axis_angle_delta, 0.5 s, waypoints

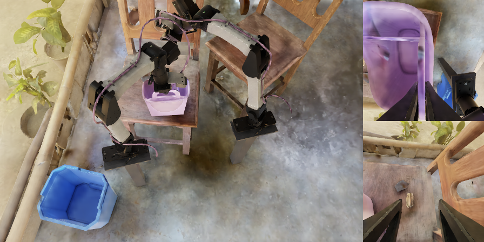R 378 34 315, 45 59 -67, 88 -40 25, 49. L 147 81 221, -2 -13 -99, -99 15 0, 7. Camera -469 160 1166, 44 -11 -89, -23 -97 0

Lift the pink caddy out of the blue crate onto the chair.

right position: 0.1 0.0 -0.2; rotation: -0.56 0.77 0.32 0.3; gripper: 5.0
left position: 0.2 -0.1 -1.5; rotation: -0.76 -0.64 0.10 1.1; gripper: 0.0
